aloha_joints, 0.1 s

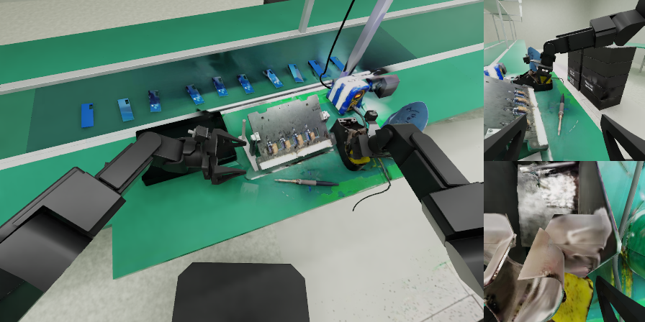R joints -24 29 19 -58 -33 6 60, 598 -370 35, 29 2 -96, 10 -100 1, 68. L joints 25 -22 -36 67 5 -66 30, 489 22 170, 0 -100 0, -100 0 0, 79. Torso joints 0. Base. Camera 218 29 630, 49 -2 -87, 1 -100 3
[0.432, -0.383, -0.635, 1.168, 0.081, -1.147, 0.516, 0.79, -0.418, 0.509, 0.339, -1.015, -0.576, 0.102, 1.054, 0.68, 0.000, 0.000, 0.000, 0.000]

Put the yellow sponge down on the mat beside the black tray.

[0.432, -0.383, -0.635, 1.168, 0.081, -1.147, 0.516, 0.80, -0.410, 0.509, 0.341, -1.015, -0.579, 0.102, 1.054, 0.68, 0.000, 0.000, 0.000, 0.000]
